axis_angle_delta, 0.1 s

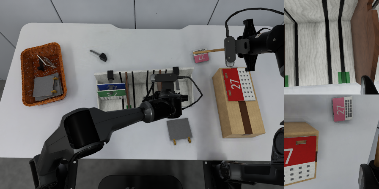R 405 -331 286, 49 5 -87, 86 12 50, 16. L 284 -85 137, 49 3 -87, 5 -100 -1, 23. Camera -5 3 877, 37 -1 -93, 0 -100 1

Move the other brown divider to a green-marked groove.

right position: 0.0 0.0 0.0; rotation: -0.97 -0.22 0.09 0.1; gripper: 0.0
left position: 0.7 -0.1 0.0; rotation: -0.35 -0.60 0.72 1.3; gripper: 2.4
